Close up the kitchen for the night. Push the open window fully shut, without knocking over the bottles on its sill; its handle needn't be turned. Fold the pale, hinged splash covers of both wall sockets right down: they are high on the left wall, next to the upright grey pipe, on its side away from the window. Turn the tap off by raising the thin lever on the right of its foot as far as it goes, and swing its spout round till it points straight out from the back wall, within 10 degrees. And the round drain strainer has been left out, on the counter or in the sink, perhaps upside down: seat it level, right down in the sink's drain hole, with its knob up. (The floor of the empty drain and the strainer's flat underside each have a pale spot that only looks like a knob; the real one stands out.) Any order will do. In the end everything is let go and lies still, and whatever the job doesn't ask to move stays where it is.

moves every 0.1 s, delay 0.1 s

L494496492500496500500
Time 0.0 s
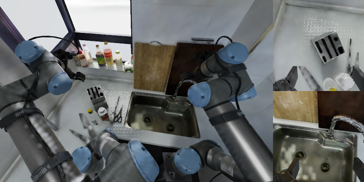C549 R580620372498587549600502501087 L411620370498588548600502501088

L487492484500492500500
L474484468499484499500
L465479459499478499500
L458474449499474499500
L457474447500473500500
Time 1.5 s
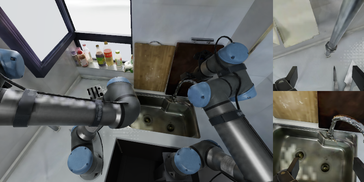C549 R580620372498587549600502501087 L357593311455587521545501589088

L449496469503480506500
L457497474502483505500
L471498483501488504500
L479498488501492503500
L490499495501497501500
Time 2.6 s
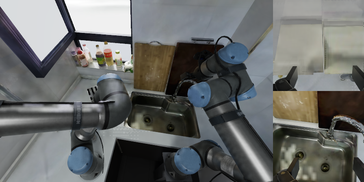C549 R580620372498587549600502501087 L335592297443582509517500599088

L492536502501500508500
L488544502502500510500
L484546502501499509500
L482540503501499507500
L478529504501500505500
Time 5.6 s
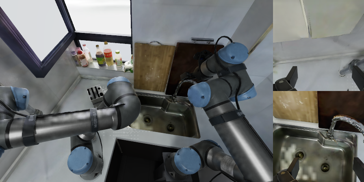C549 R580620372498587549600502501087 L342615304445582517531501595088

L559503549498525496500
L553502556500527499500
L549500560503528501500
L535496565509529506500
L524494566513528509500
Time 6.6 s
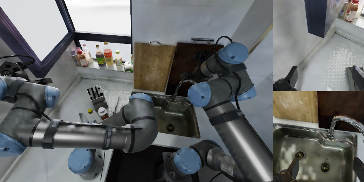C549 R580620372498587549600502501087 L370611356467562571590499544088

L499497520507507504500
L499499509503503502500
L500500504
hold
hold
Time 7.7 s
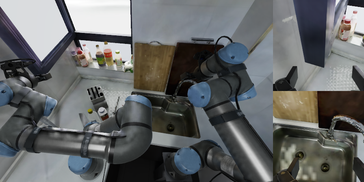C549 R580620372498587549600502501087 L361609371468545583593501536088

L486501528508508502500
L491500525507509501500
L496500519505509501500
L497500515503507501500
L499499508501503501500
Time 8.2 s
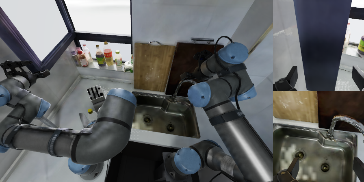C549 R580620372498587549600502501087 L356610382477535591597500524088

L500499503
hold
hold
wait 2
L511500500500504500500
L522500501500507500500
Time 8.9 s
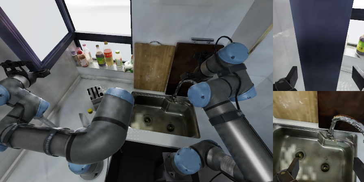C549 R580620372498587549600502501087 L356609383479535591598500522088

L543500502500511500500
L555500503500512500500
L566500507500514500500
L565500509500513500500
L566500513500513500500
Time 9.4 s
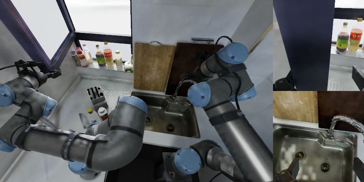C549 R580620372498587549600502501087 L377609385495535594600500505088

L566500514499513500500
L565500517499513500500
L563500519499513500500
L562500523499513501500
L561501525498514501500
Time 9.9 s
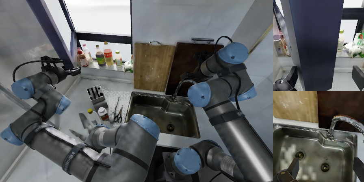C549 R580620372498587549600502501087 L407609392514536592599501484088

L560501529498514501500
L557500531498514500500
L555500536498514500500
L553500538497514501500
L551500543498515501500
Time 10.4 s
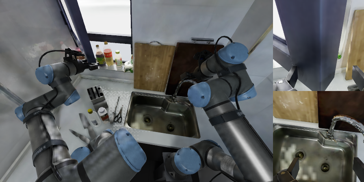C549 R580620372498587549600502501087 L433610406534539586593500463088

L548500544498515501500
L544500548498515501500
L542500550498515501500
L537500554499513501500
L533501556500512500500
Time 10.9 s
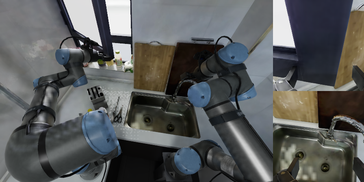C549 R580620372498587549600502501087 L454610428552542574582500442088

L525500560500505500500
L520500562500500500500
L513500564500493500500
L510501564500490500500
L506501565500486500500
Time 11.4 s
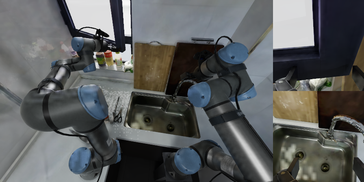C549 R580620372498587549600502501087 L464610456554542573580501440088

L506501565500485500500
L504501564500483500500
L503501562500483500500
L503500558500481500500
L503500556500481500500
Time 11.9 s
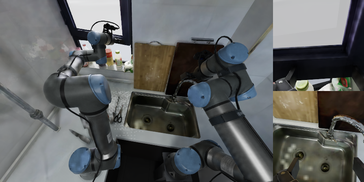C549 R580620372498587549600502501087 L465610485533543584593501463088

L504501546500483500500
L503502538500486500500
L503502524500492500500
L503501516500496500500
L502501510
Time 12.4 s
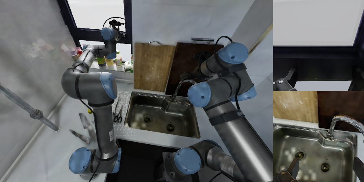C549 R580620372498587549600502501087 L466609503514542589599501484088

L503501509
L502501506
L502501503
hold
hold
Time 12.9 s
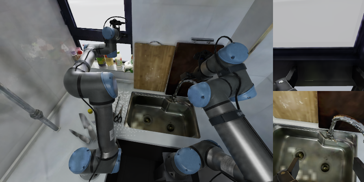C549 R580620372498587549600502501087 L466609505514542589599501484088

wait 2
R508505503500498500500 L499501488499500500500
R517510506500496500500 L497501476498500500500
R534520513499493499500 L492500452496500500500
R545527517498491499500 L489498437495500501500
R555533520498489499500 L487498424493501501500
R557534521499488499500 L488499423492501502500
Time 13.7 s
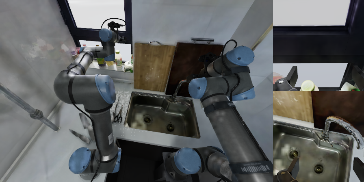C549 R593627377494588548599501510087 L464611488514548587599500484088

R558535521499488499500 L487500421488503503486
R559535521498488499500 L487502421485504504486
R551536522499488499500 L487503423479507505465
R544539522499488499500 L488504425475508506478
R523542520500489500500 L490503436475509506463
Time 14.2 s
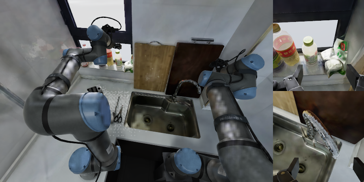C549 R618644387486589544596500529087 L459613452516569571597501477065

R508543518499491500500 L491502446479508506479
R493541514500493500500 L494502464486506504478
R489538512500494500500 L495500474490504503492
R489528508500496500500 L497499489495502501494
R492521507500497500500 L498498495
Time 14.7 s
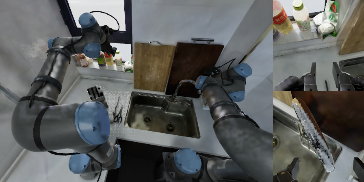C549 R620662394481589542591500541087 L456614433517586548594500467029

R497510503
R499505501
hold
hold
R489501494499504500500
R479500488499508500500
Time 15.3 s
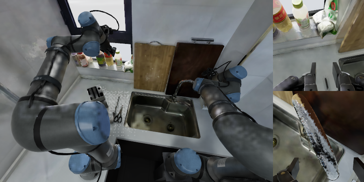C549 R618666395481589541591500542087 L456614432517587547594500467029

R466499481500515500500
R460499478501518500500
R455500480501519500500
R456499484500519500500
R459499491500518500500
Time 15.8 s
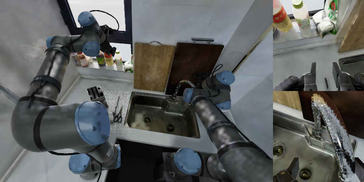C549 R602666386491589545598500519087 L455614432517587547594500467029

R460499495500518500500
R463500500500517500500
R463500502500517500500
R471500502500514500500
R477500502500511500500
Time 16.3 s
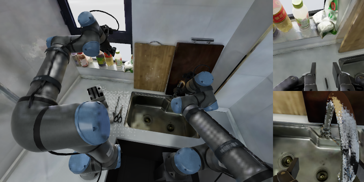C549 R584665385504589545600500491087 L455614432517587547594500467029

R489500501500505500500
R495500501
hold
hold
R499500490
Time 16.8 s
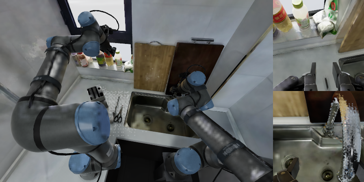C549 R580666385507589545599500485087 L455614432517587547594500467029

R498501480501499500500
R495504459501498500500
R494505446501497500500
R505512445501503506492
R518518454501509512492
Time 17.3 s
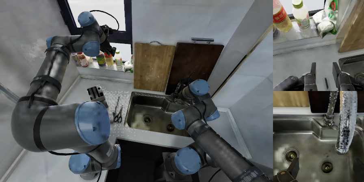C549 R579667370505589546599501487087 L455614432517587547594500467029

R533525476501516519481
R539525493501519522489
R544527505500522524479
R543527505499522524489
R541529509499522523480
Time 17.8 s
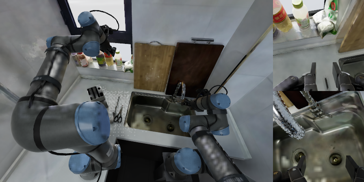C549 R594677363490587548587531462062 L455614432517587547594500467029

R538531514499522523490
R527536531500520522486
R517540543500519521500
R504543554501516518500
R498542556500514516500
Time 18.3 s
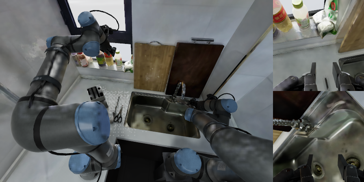C549 R607694375476581553555556438043 L455614432517587547594500467029

R493540553501510512500
R493538548500508510500
R491533535500505506500
R491529527500503504500
R492521517
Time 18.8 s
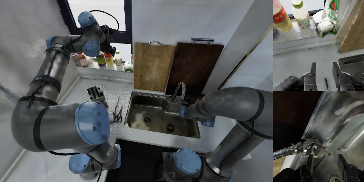C549 R604711396471577557535564432043 L455614432517587547594500467029

R494517513
R497508506
R498504503
hold
hold
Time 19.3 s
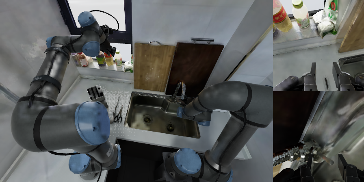C549 R602716400471576558534565432043 L455614432517587547594500467029

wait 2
R499495504
R497490508
R495485511
R494484511
R495486510
R496488509
